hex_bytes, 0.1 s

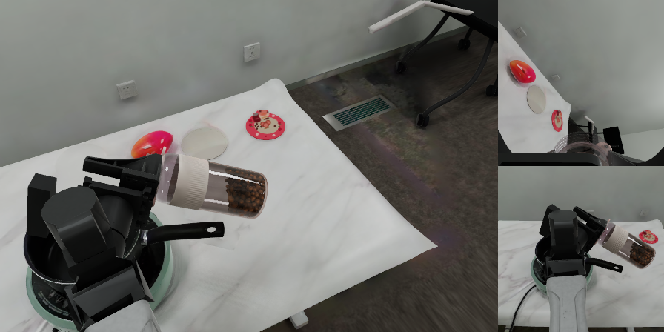R -152 472 406, -5 15 99, 35 -92 16, 60. Camera 745, 0 74 67, 100 0 0

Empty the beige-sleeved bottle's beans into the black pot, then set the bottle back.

8AA7D080183780471FBE5
